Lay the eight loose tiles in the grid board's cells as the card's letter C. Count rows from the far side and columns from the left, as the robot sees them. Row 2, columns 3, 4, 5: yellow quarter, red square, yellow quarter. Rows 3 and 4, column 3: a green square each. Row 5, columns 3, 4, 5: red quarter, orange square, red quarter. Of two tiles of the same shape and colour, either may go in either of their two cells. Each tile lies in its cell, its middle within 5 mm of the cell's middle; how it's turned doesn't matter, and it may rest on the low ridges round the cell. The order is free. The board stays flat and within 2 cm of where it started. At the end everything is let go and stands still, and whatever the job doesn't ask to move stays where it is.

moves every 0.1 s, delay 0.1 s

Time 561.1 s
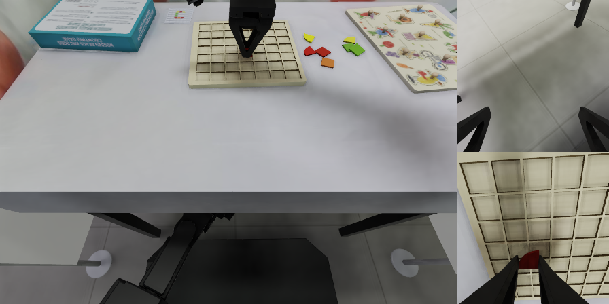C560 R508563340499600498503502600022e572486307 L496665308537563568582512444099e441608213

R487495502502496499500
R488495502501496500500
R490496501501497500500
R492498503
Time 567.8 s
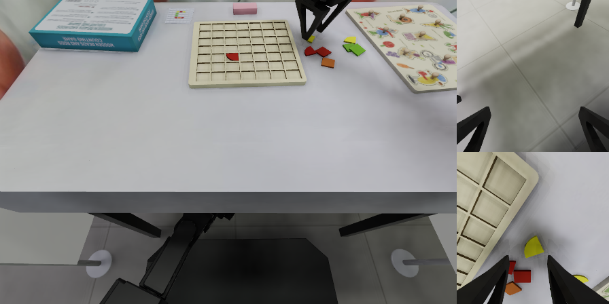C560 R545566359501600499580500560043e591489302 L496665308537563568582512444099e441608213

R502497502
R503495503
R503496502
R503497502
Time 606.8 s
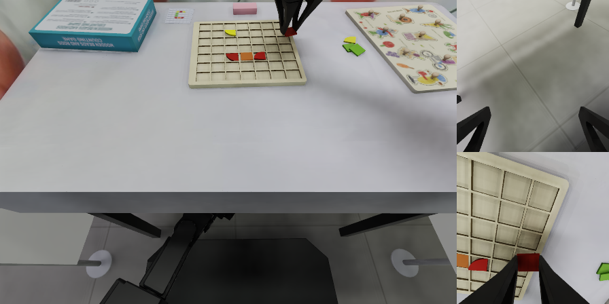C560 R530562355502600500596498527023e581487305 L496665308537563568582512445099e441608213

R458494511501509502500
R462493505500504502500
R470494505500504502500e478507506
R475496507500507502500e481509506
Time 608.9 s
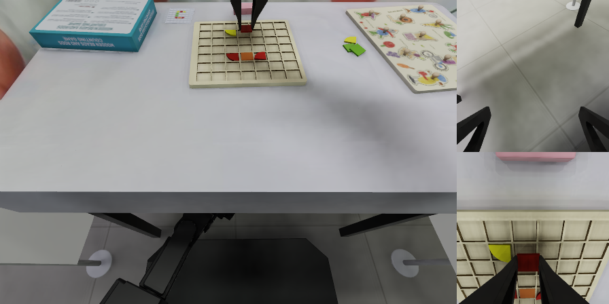C560 R509564363501600500600499502023e559495311 L496665308537563568582512444099e441608213

R497497499
R498497500
R498497500
R499498500
R499497500
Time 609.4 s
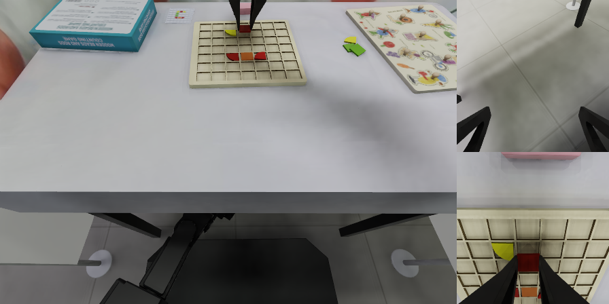C560 R508564363500600499600500503023e558495311 L496665308537563568582512444099e441608213

R500498500
hold
hold
hold
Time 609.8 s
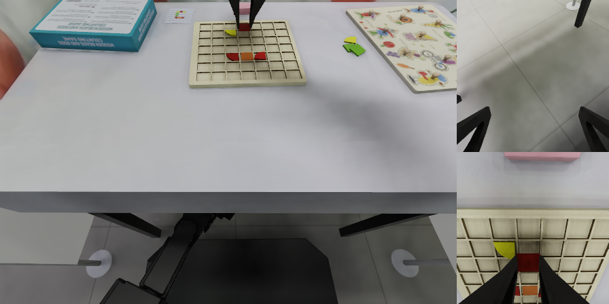C560 R508563363500600500600500503023e558494311 L496665308537563568582512444099e441608213

R500502502
R500505504500501500500
R501505505
R502507504
R502510503
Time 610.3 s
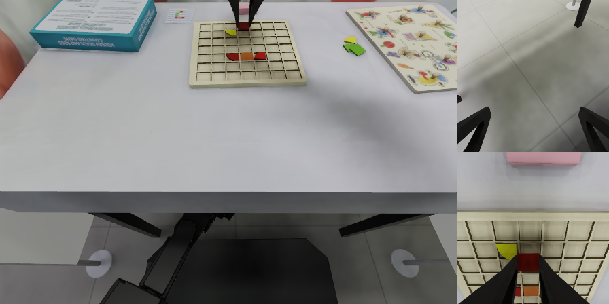C560 R508563364500600500600500502023e558494311 L496665308537563568582512444099e441608213

R502510501
R501510500
R501508500
R502507501
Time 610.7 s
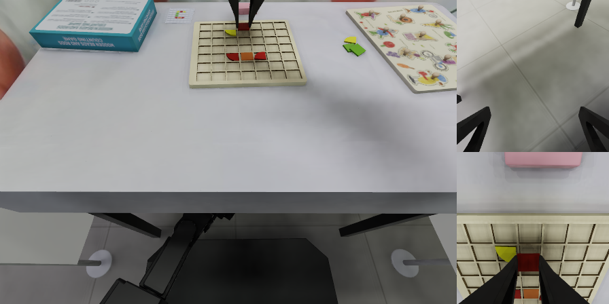C560 R508564365499600500600501502023e557495312 L496665308537563568582512444099e441608213

R502507501
R502507501
R502506500
R501503500
hold
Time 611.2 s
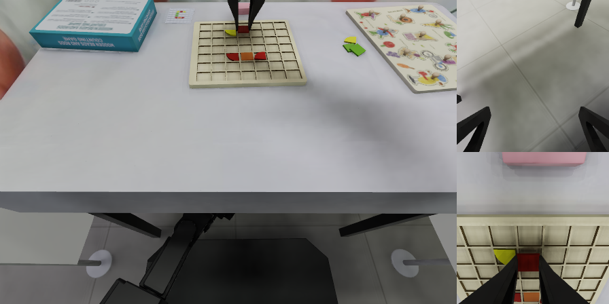C560 R508565365499600499600501502023e557496312 L496665308537563568582512444099e441608213

hold
hold
R501501500500500499514
R501501500500500499507
hold
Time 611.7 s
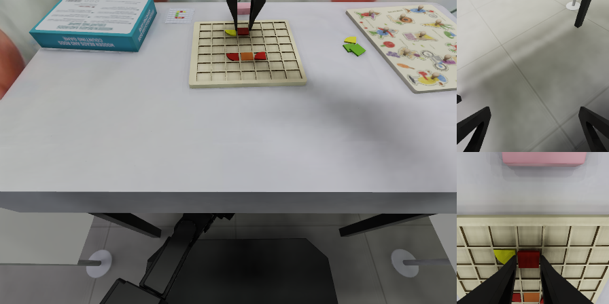C560 R508565365499600499600501502029e557496312 L496665308537563568582512444099e441608213

hold
hold
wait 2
R500492500
R500485500
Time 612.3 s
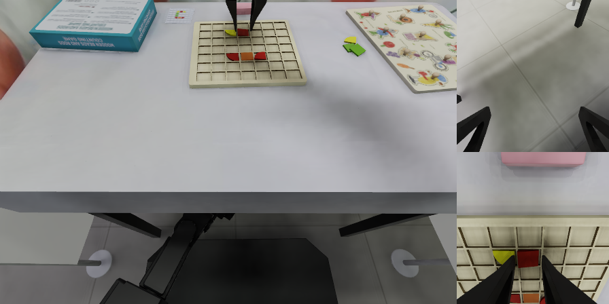C560 R508566365500600499600500502030e557496312 L496665308537563568582512444099e441608213

R514483500501497500513
R528481500502494501513
R535484497502495500508
R542490497501496500500
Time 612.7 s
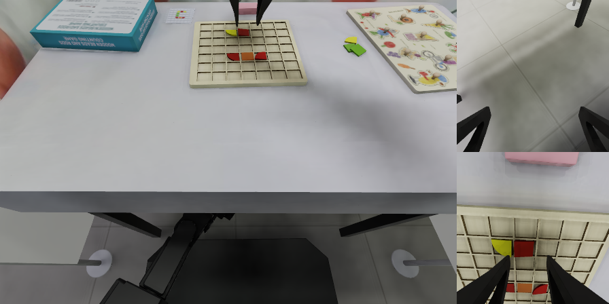C560 R512562364500600499600500507041e562493311 L496665308537563568582512444099e441608213

R538493494500492500500
R534494493500493500500
R537494494501494500500
R538494493501493500500
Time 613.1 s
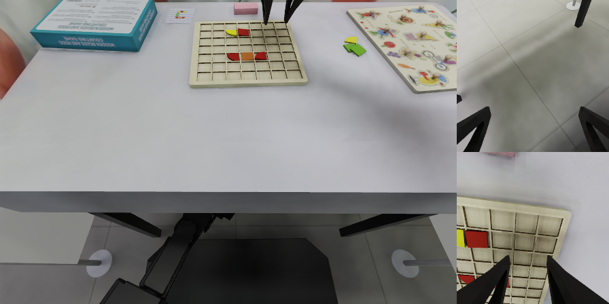C560 R526561363500600499599500516042e575491308 L496665308537563568582512444099e441608213

R536495493500494500500
R537495494500494500500
R537496493501493500500
R536496493501495500500
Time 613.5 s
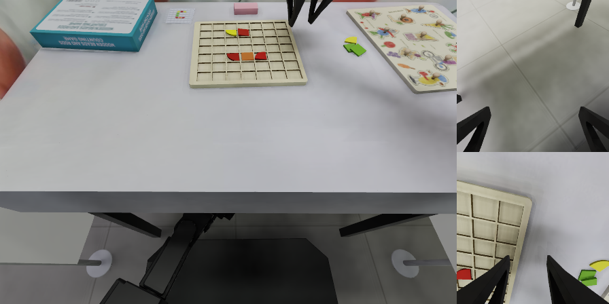C560 R540561362500600499597500526042e587490305 L496665308537563568582512444099e441608213

R537496493500495500500e526490484
R536497493500493500500e524490484
R534496493500495501500
R531499494501497501500
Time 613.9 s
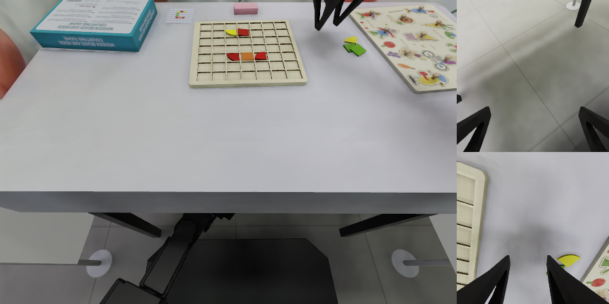C560 R553562360500600499594500535042e596489300 L496665308537563568582512444099e441608213

R525501495501496500500
R519500494500496500500
R516499495500497501500
R514499495
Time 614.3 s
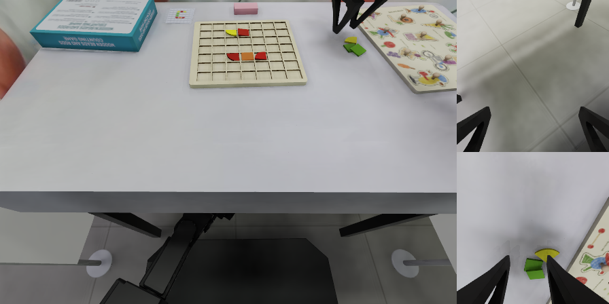C560 R562563359500600500592500540042e602490297 L496665308537563568582512444099e441608213

R513500496500499500500
R511500496
R508499497
R506500499
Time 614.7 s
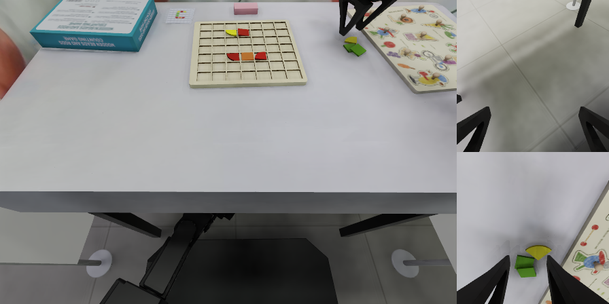C560 R565564359500600500591500542042e604490296 L496665308537563568582512444099e441608213

R505503501
R504504502
R504504501
R504502501
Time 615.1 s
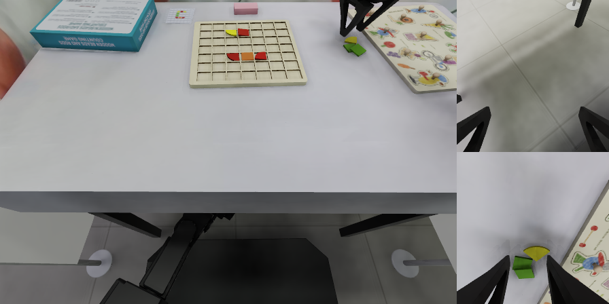C560 R566565359500600500591500542042e605490296 L496665308537563568582512444099e441608213

R504500500
R503499500
R503500500
R503499500
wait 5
R503502501
R505503502501499501500
R506505503
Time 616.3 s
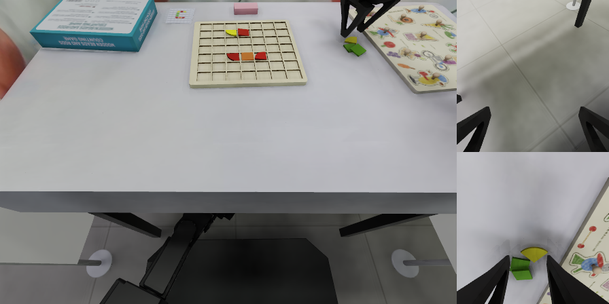C560 R566565360500600500590500543042e605491296 L496665308537563568582512444099e441608213

R505508501
R502509501
R500506500
R500503500
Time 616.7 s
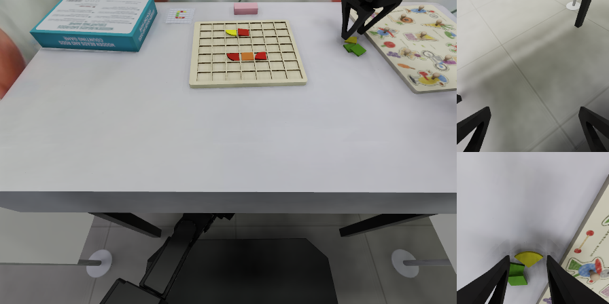C560 R568567360499600501590501543042e605492296 L496665308537563568582512444099e441608213

hold
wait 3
R499503499
R499504498
R499506498
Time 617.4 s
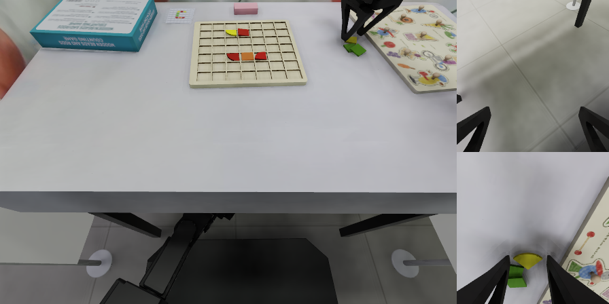C560 R568568360499600501590501543042e605493296 L496665308537563568582512444099e441608213

R498507498
R498507497
R498505497
R498505497499500499486
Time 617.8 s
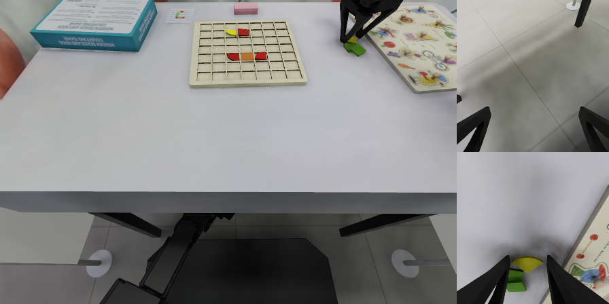C560 R568569360499600501590501543042e605493296 L496665308537563568582512444099e441608213

R499505498499500499486
R498505497499499500492
R498505497499499500495
R498505497499499500495
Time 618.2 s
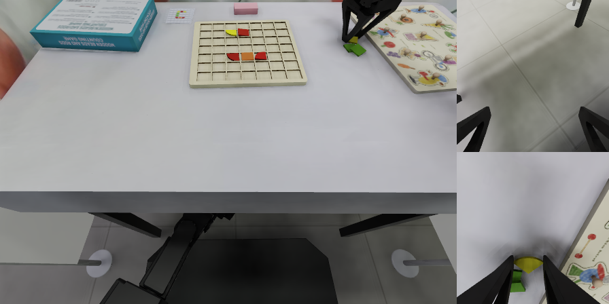C560 R568569361499600501591500542033e605493296 L496665308537563568582512444099e441608213

R498505497499499500495
R499491497499500500505
R499478498
R483474500500496500500
R467473504502493501500
R458474504502491502500
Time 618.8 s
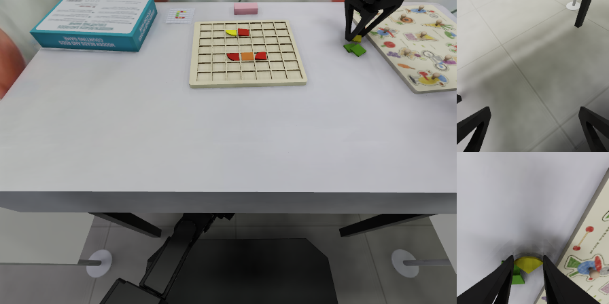C560 R568567359501600498591499543033e604492296 L496665308537563568582512444099e441608213

R452478504502490502500
R453479505502491502500
R454480505502492503500
R453481505503492503500
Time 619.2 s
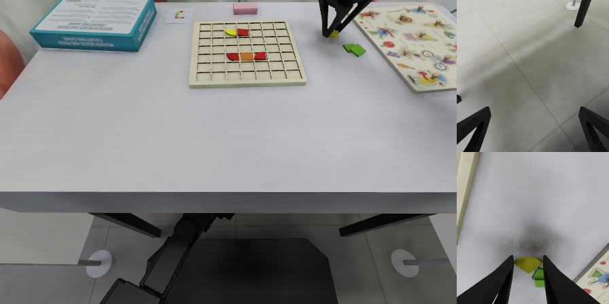C560 R553565359502600498585499553033e596490300 L496665308537563568582512444099e441608213

R456482506503492502500
R457484507502493502500
R456484507502493503500
R456487506501493503500e468491508
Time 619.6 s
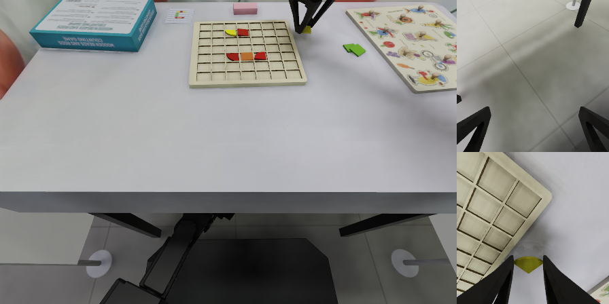C560 R538563360502600499579499562033e586489304 L496665308537563568582512444099e441608213

R458490505501494502500e467492507
R475489506502496500500
R479490505502497501500
R480490506502497501500
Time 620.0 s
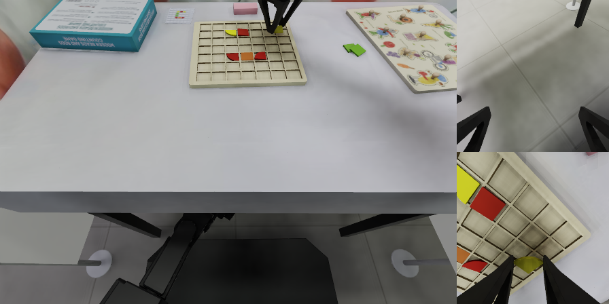C560 R525563360501600499573500569033e576489307 L496665308537563568582512444099e441608213

R478491506502497502500
R476494503501496502500
R481494502501497501500
R484491504e487494500
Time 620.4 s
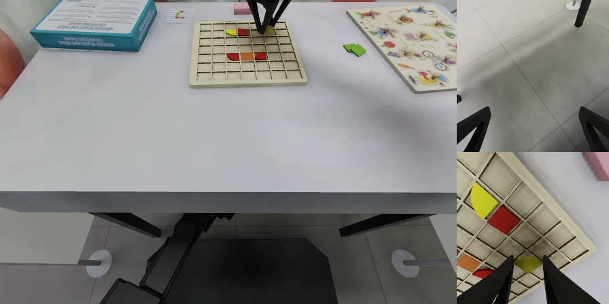C560 R519564361501600499570500571033e571489309 L496665308537563568582512444099e441608213

R485490504501498502500
R488490503
R493491506
R495494507
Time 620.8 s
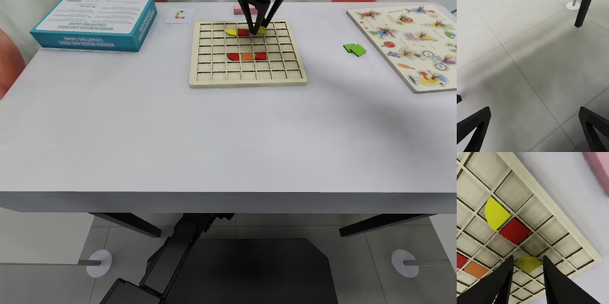C560 R516564362501600499568500573033e568490309 L496665308537563568582512444099e441608213

R495497506
R495497503
R495494503
R495491503
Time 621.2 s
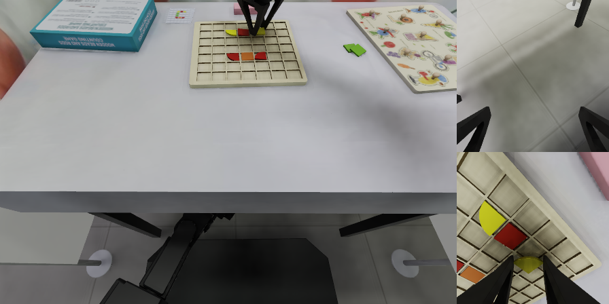C560 R516565363501600499569500573033e568491310 L496665308537563568582512444099e441608213

R495491503
R495491502
R495491502
R495492502
R497493501
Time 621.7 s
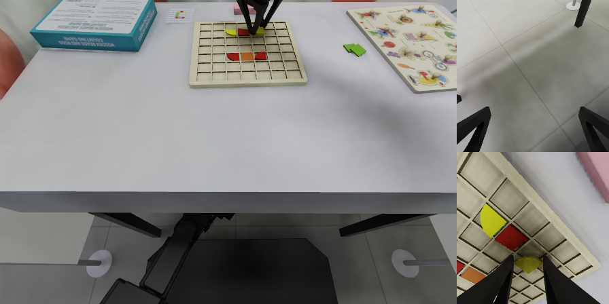C560 R515565363501600499569500573033e567491310 L496665308537563568582512444099e441608213

R498494501
R499494501
R499496501
R499498500
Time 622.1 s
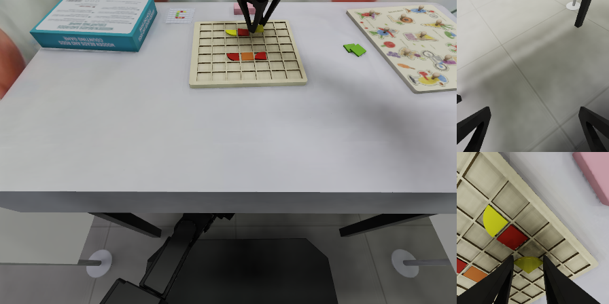C560 R515564363500600500569500573033e567490310 L496665308537563568582512444099e441608213

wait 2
R499502502
R500504504
R500505504
R500507502
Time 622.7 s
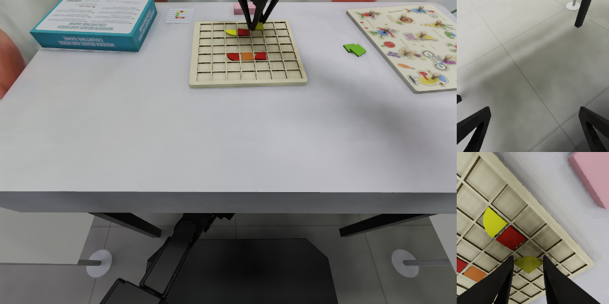C560 R515563365500600500569500573033e567490310 L496665308537563568582512444099e441608213

R500511500
R500511499
R501510499
R501508499
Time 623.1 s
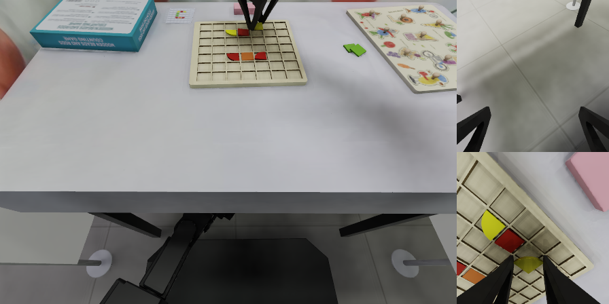C560 R515564365499600500569500573033e566491310 L496665308537563568582512444099e441608213

R501508499
R501508499
R501508499
R501507499
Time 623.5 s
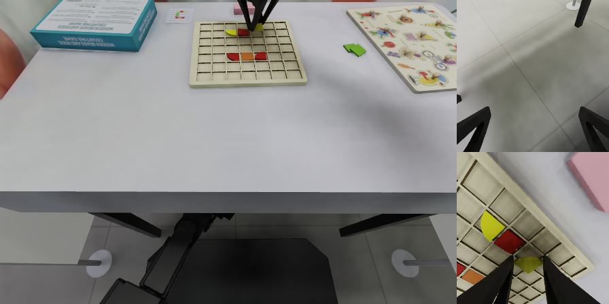C560 R515565365499600500569501573033e566491310 L496665308537563568582512444099e441608213

R501504499
hold
hold
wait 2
R500500500500499500514
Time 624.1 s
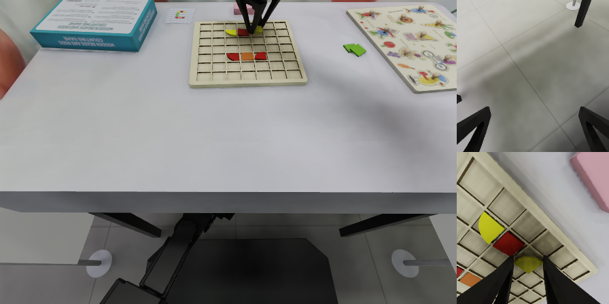C560 R515566365499600500569501573033e566492310 L496665308537563568582512444099e441608213

R500500500500499500507
hold
hold
hold
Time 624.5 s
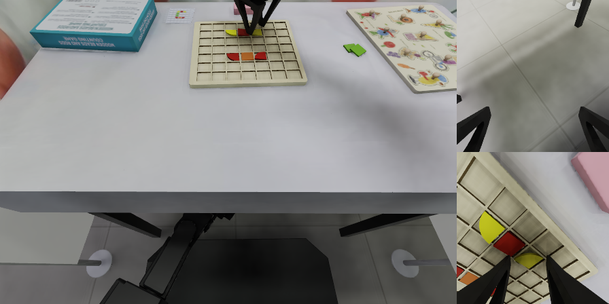C560 R515566365499600500568501573040e566492310 L496665308537563568582512444099e441608213

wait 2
R500493500
R500484500
R513482496501502500493
R527481492501503501493
R537483487500503501500
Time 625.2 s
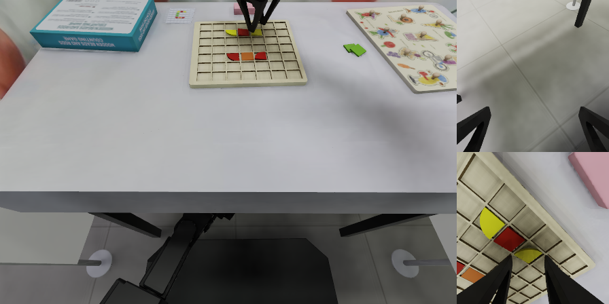C560 R516563364501600500569500573035e568490309 L496665308537563568582512444099e441608213

R529489492500503501500
R524494489500502501500
R527497485500502500500
R536496482499502500500
